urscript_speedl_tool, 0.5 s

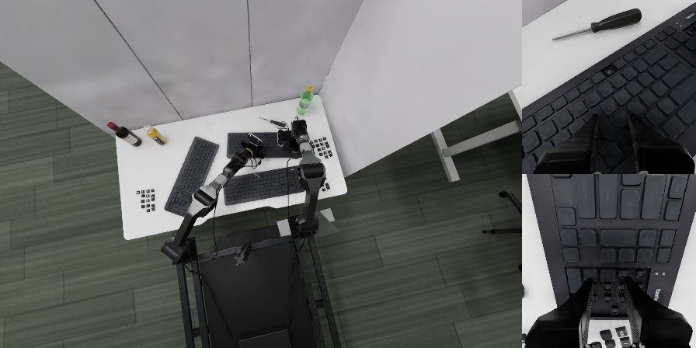R 171 1192 418, 1 100 -4, -1 4 100, 30. L -16 1205 412, 38 75 55, 82 0 -57, 31. Camera 1230, 0 98 21, 100 0 0

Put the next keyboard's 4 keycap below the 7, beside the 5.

speedl(in_tool([0.000, 0.001, 0.014, 0.00, 0.00, 0.00]), a=5) # right
rq_move(173) # right
speedl(in_tool([0.000, 0.000, 0.000, 0.00, 0.00, 0.00]), a=5) # left
rq_move(174) # left
